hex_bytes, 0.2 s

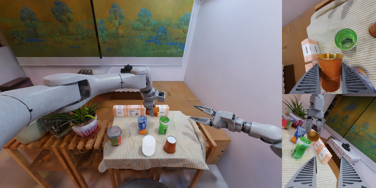R 351 474 576, -72 18 67, 47 -58 67, 74. L 93 513 629, 24 92 33, -21 38 -90, 66. Base. Camera 646, 1 51 86, 100 -1 0

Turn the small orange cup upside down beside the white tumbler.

8008008008008008006017E58315F888286A8777A6800800800
